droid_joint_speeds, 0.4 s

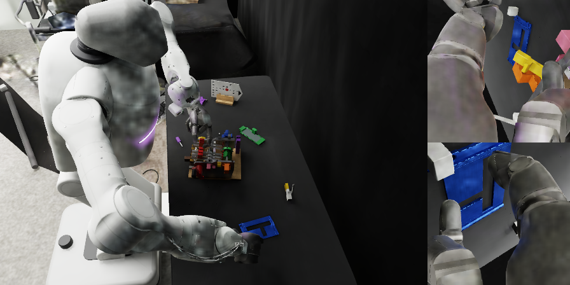R joints 106 -68 -54 85 -56 -12 -2, 419 -350 56, -1 48 -88, -85 46 26, 36, tips -49 -72 199, -45 -117 199, -24 -78 97, -5 -82 91, 16 -87 80. L joints 75 -51 -14 118 -23 -23 -23, 299 0 178, -26 -87 -42, 55 22 -80, 48, tips -50 67 199, -48 124 199, -25 77 99, -5 79 94, 14 83 85. Camera 259 -829 1058, 8 68 -73, 99 -12 0

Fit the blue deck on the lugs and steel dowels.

[0.00, 0.01, -0.01, 0.01, -0.04, -0.08, -0.07, 0.58, 0.000, 0.000, 0.000, 0.000, 0.000, 0.000, 0.000, 0.000, 0.000, 0.000, 0.000, 0.000, 0.000, 0.000, 0.000, 0.00, 0.00, 0.00, 0.00, 0.00, 0.00, 0.00, 0.48, 0.000, 0.000, 0.000, 0.000, 0.000, 0.000, 0.000, 0.000, 0.000, 0.000, 0.000, 0.000, 0.000, 0.000, 0.000]
